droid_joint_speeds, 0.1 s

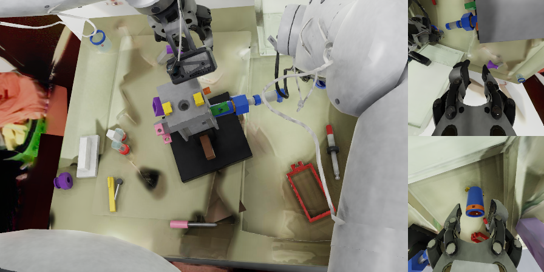R joints 13 -82 -70 -63 85 23 19, 510 -210 19, 18 -5 -98, -22 -97 1, 61. L joints -29 -96 57 -62 78 -35 38, 492 5 197, 2 -16 -99, -29 94 -16, 24. Camera 105 -205 847, 31 25 -92, 11 -97 -23

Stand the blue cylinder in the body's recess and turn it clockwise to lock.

[-0.03, 0.00, 0.00, 0.02, 0.00, -0.01, 0.00, 0.83, 0.00, 0.00, 0.00, 0.00, 0.00, 0.00, 0.00, 0.80]
